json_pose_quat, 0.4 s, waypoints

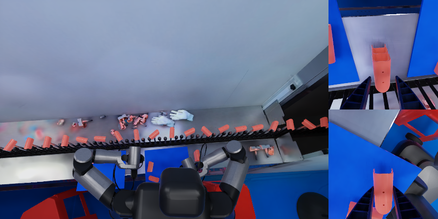R 161 -104 45, 0 0 -100, -82 -57 0, 30. L 257 250 91, 13 17 -98, -11 98 15, 41. Camera 58 26 1291, 45 2 -89, 2 -100 -1
{"right": {"position": [0.161, -0.104, 0.045], "rotation": [0.000, -0.886, 0.464, 0.003], "gripper": 0.030}, "left": {"position": [0.257, 0.250, 0.091], "rotation": [0.070, -0.049, 0.993, 0.081], "gripper": 0.041}}

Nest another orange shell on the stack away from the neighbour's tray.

{"right": {"position": [0.162, -0.104, 0.054], "rotation": [0.001, -0.885, 0.465, 0.002], "gripper": 0.022}, "left": {"position": [0.259, 0.250, 0.105], "rotation": [0.073, -0.048, 0.993, 0.082], "gripper": 0.042}}
